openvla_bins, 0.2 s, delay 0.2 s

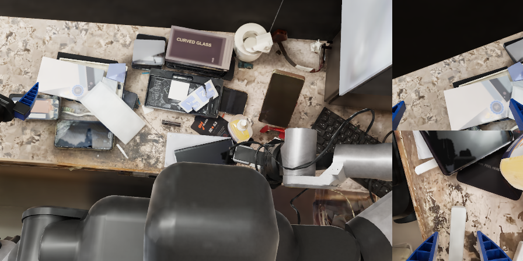R 174 93 1300, -17 11 98, 25 -96 15, 38. L -409 -118 1114, 34 -65 68, 90 43 -3, 102. Camera 1331, 0 -15 -99

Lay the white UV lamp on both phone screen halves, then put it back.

148 128 105 134 108 130 200 128 128 128 128 128 128 255
